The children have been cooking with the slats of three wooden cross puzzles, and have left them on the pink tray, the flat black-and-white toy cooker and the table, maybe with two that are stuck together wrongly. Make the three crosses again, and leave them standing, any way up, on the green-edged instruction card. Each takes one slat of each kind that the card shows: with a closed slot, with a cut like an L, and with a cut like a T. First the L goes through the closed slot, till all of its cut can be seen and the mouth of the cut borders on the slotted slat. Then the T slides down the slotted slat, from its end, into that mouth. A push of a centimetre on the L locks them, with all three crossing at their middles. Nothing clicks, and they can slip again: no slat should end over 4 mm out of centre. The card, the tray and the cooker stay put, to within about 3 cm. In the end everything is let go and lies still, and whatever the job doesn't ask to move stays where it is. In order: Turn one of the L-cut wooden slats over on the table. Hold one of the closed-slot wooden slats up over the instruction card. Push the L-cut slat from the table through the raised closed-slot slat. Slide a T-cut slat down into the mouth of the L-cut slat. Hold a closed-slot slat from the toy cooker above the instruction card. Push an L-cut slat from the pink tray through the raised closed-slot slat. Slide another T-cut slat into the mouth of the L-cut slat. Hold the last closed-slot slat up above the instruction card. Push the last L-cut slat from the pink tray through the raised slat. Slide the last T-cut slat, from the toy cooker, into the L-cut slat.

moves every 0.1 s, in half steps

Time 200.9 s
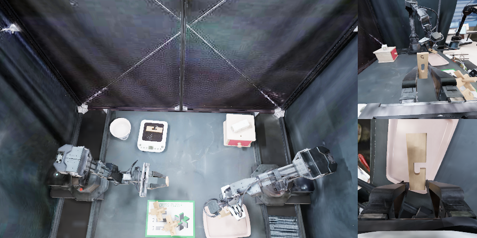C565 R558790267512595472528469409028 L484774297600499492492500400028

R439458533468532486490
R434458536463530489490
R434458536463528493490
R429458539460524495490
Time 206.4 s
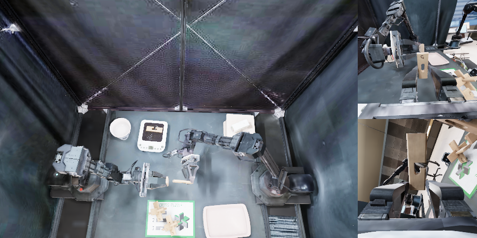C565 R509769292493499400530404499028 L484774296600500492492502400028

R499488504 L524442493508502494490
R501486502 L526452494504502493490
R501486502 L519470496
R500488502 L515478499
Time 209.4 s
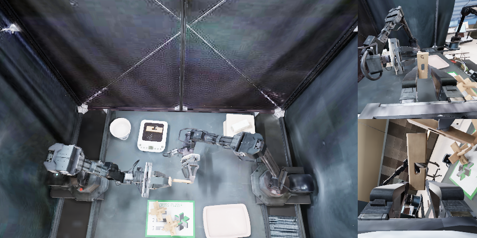C565 R509767293493499400531405498028 L487768295600499491491505401028

L504488501
L504488501
L504488501
L504488501
L504488501
L504488501
L504488501
L504488501
L504488501
L504488501
L504488501
L504488501
L503486505499498498490
L501484504
L501486504
L501490502
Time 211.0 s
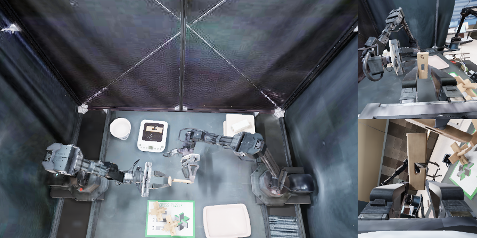C565 R509767293493499400531405498028 L487767295600498491491505401028

L501492502
L501492502
L501492502
L501492502
L501494502
L501494502
L501494502
L501494502
L501494502
L501496502
L501496502
L501496502
L501496502
L501496502
L501496502
L501496502
L501496502
L501496502
L501496502
L501496502
hold
hold
L502498500
L502498500
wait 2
L504494501
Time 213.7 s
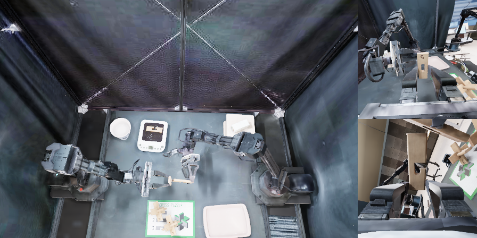C565 R509767293493499400531405498028 L487766296600498491491505401028

L508492500
L510490500
L509492498
L508490500
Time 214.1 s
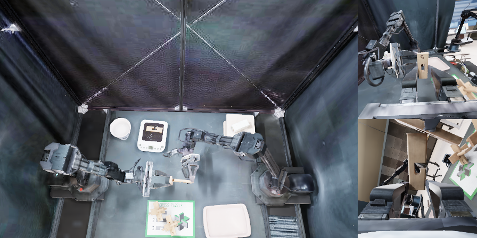C565 R509767293493499400531405499028 L488764295600497491491505401028

L506488499
L506486499
L507480497
L506482499
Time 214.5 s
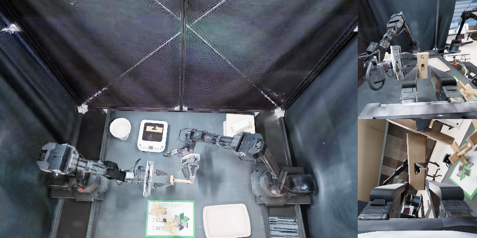C565 R509767293493499400531405498028 L489762296600497491491505400028

L504486499
L504486499
L507480497
L507480497
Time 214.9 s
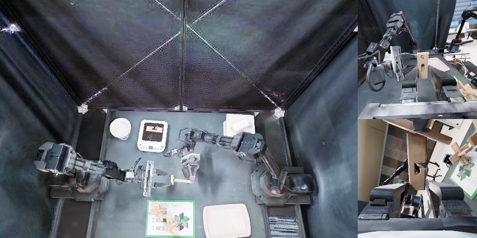C565 R509767293493499400532405499028 L490761295600499491491505400028

R500500500500500498490 L507476497
R500502500501500494490 L505472497
R500496500501502488490 L505474497
R500492498501502480490 L505476497499500494490
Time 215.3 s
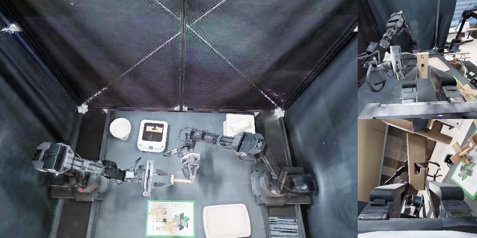C565 R509766293493499400530405499028 L490760295600500491491505400028

R503490497500502475490 L505478497497500493490
R503492497500504475490 L505480495499500494490
R501494496498504475490 L507482496
R501496496499504477490 L508484494
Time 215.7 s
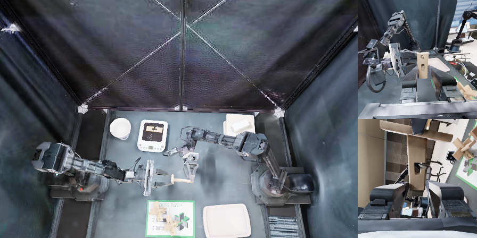C565 R509762292491500400516401499028 L490759296600500492492504400028

R501494496499504477490 L509488496
R501494494499502477490 L510494494
R499496496497502477490 L514498493
R499496496499502477490 L516504493
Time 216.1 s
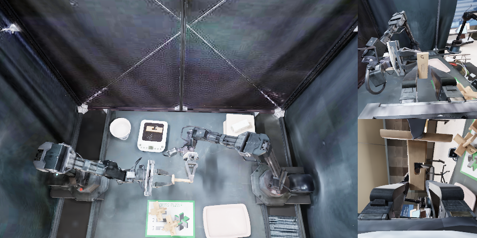C565 R509760292489500401504400499028 L491759296600498492492504400028

R501498496500500482490 L514504493
R501502496500500490490 L516502493
R503504497 L516502493
R501502496 L520502492
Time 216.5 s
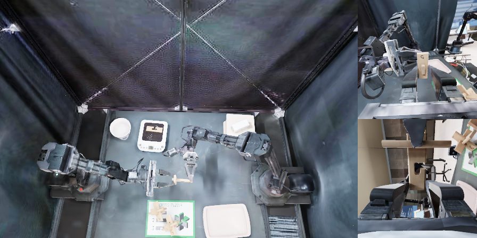C565 R508760292488501401498400499028 L493760296600498492492504400028

R503504497 L520504492
R503504497 L514502493
R503504497 L514500493
R503502497 L516502493
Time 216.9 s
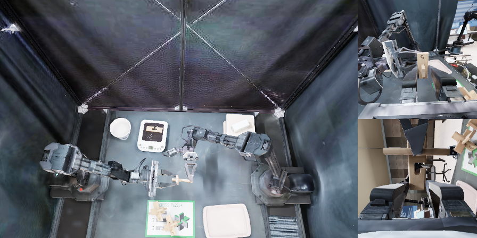C565 R508760292488501401498400499028 L495760295600497492492504400028

R502502499 L520502494
R503502497 L520504492
R503502497 L516504493
R502502499 L510504494
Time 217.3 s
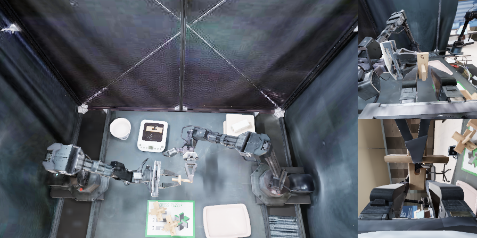C565 R508760292488501401498400499028 L498760295600497492492504400028

R503502497 L505502495
R503502497 L503502495
R503502497 L503502495
R503502497 L503502495
R503502497 L503502495
L503502495
L503502495
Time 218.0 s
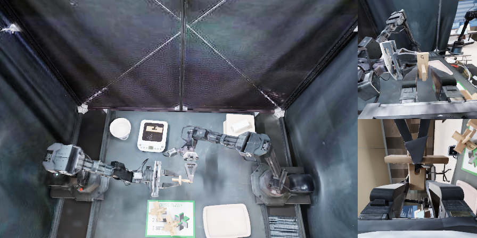C565 R509760292489501401498400499028 L498760295600497492492504400028

L503502495
L503502495
L503500495
L503500495
L501502496
L503500495
L503500497
L503500497
L503500497
L501502494
L503500495
L503500497
L503500497
L501502496
L503500495
L501502496
L501500496
L501500496500502500514
L503500497500500500512
L501500496500500500511
hold
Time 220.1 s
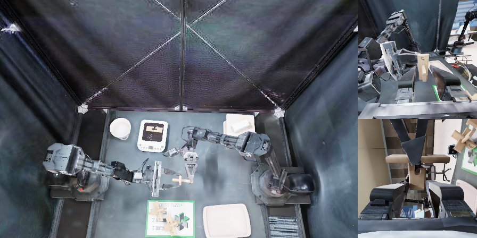C565 R509760292489501401497400499028 L499760295600497492492504400039

L501502496
L501504496
L470504497
L440506500
L424506501
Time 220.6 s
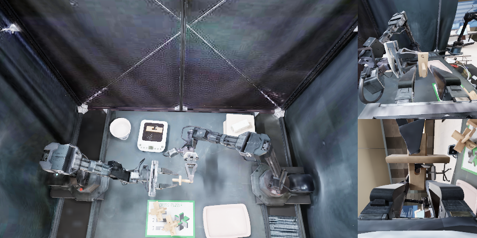C565 R509760292489501401497400499028 L493759296600496493493504400040

L437508504486500509510
L456512504471500518510
R500502502513490499490 L467518511464496524506
R501504504525478500490 L469522517463494526500
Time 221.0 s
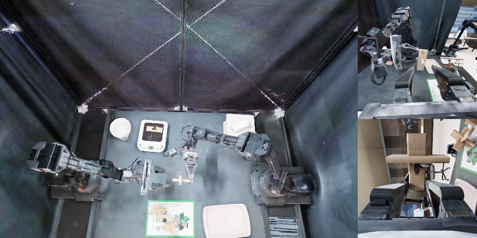C565 R509760292491505400497400495028 L487759297600503493493486401049

R505504505533470501490 L471526528463490526500
R507506506536468502490 L473526535463486526500
R511508505536468504490 L475528537465484527500
R513508507536468506490 L476530542465482527500
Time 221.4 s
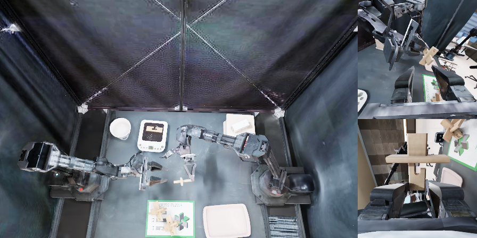C565 R511761293509525404501403475028 L483761302599515498504463407049

R517508508537468507490 L477532546465480525500
R519506508537468507490 L478532548467478525500
R521504509537470511490 L481528547468476523500
R521504509536468514490 L482526549468476521500
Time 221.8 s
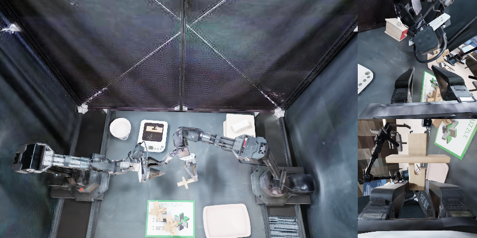C565 R515763295526544414511410457028 L480766310596529507522445420049

R518498510535468516490 L486522550469474519500
R519492508535468518490 L488522553471474520500
R517492508534468520490 L490522553469472517500
R512492509534468522490 L490522553469472517500
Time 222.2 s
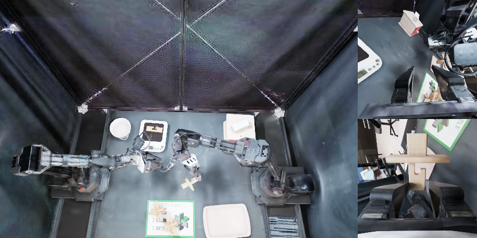C565 R518764296535560428525420446028 L478768318591539514538434435049

R508492510533468524490 L489524555471470518500
R504492511533470526490 L489524555473470518500
R497492512532470528490 L492526554471470518500
R493492511531470528490 L492528554469468517500
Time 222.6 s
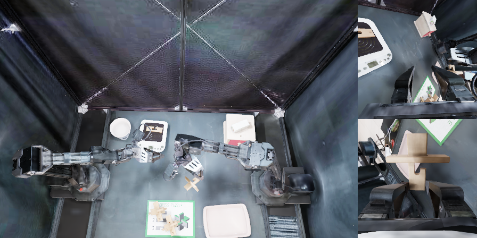C565 R520765298539577449548436440028 L476772329582552523556428460049

R487492511530470530490 L492528552469468517500
R481492510528470531490 L492528554469468517500
R477490511528470531490 L490528553471468518500
R474492513526470531490 L492526552474468516500
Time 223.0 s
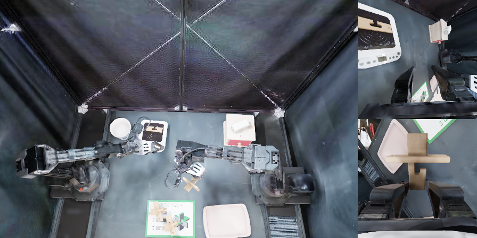C565 R517766300533589469568455443028 L474775338573563527568428487049

R470492514525470533490 L492528552476468517500
R468492513523470534490 L492528552476470517500
R467496511521470534490 L490528551474468516500
R467496511521470534490 L490528551474466516500
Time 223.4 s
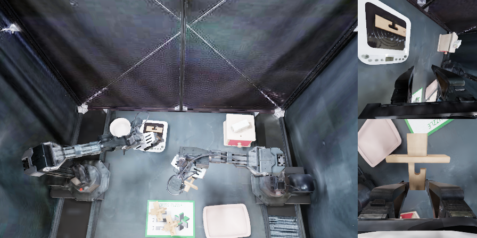C565 R512766302520597485585475453028 L473779347561573530573433514049

R465496510519472535490 L491528549474466516500
R465494510519472535490 L491528549474468516500
R467494511516472537490 L491526549474466516500
R469494511514470536490 L492526545474466514500
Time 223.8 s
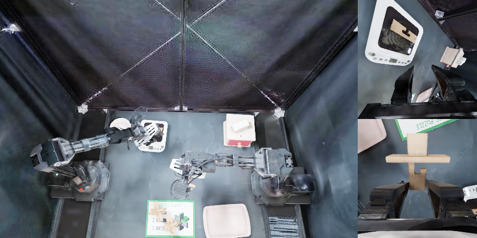C565 R507766303502600495595497469028 L472783356549582529572443540049

R471494510512470538490 L492526543474464514500
R473496510510472537490 L492526543474464514500
R477494509509472539490 L492526543474464514500
R481496510507472539490 L492526541476466515500
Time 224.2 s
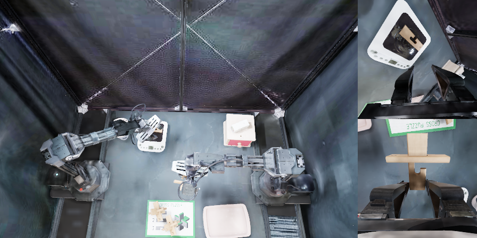C565 R503767304481598498598519488028 L471786364537590525564456563049

R488494509504484526490 L491524539476464515500
R492496508503496513490 L492524535476464517500
R495498511 L490524533476464517500
R496498509 L491524531477464517500
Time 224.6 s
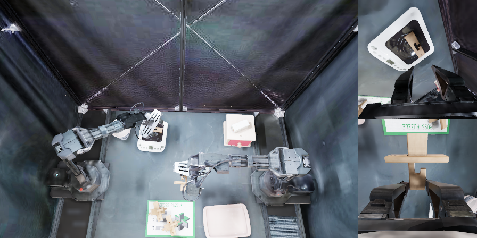C565 R502767304474596497596526494028 L470790370524595518550472582049

R496496509 L492514519485476511500
R496496509 L492514515485478513500
R496496509 L494514515485476513500
R496494509 L493514513485478513500
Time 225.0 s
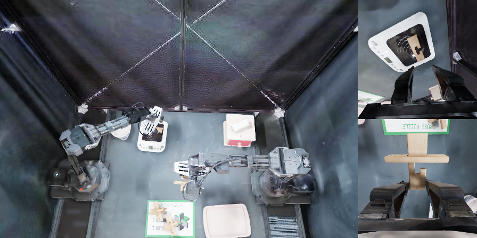C565 R502767304474596497596526494028 L470792373517598513540481590049

R496496509 L493512511487478511500
R496494509 L492512508487476513500
R496496507 L494512509487476513500
R497498505 L492512506484472517500
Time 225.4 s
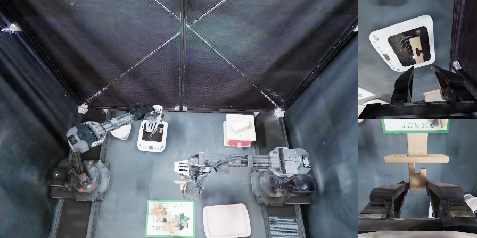C565 R502766305473596498596527494028 L470795375509599506526491596049

R499498504 L493514504481466520500
L494510501486478515500
L492504498494490509500
L494500499
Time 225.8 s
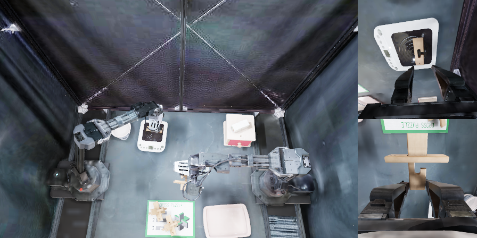C565 R502766305473596498596527494028 L470796376502600501515499599049

L494498499
L494498499
L494498499
L495500497
L495500497
L495500497
L495500497
L495500497
L495500497
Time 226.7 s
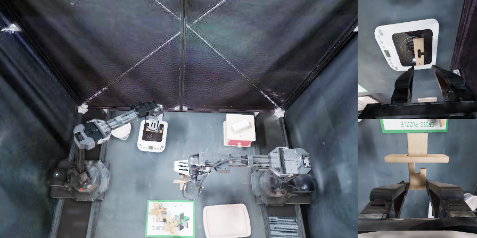C565 R502766305472596498596527494028 L469796376501600500514499599049

L496500499
hold
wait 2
L494514492
L491526488
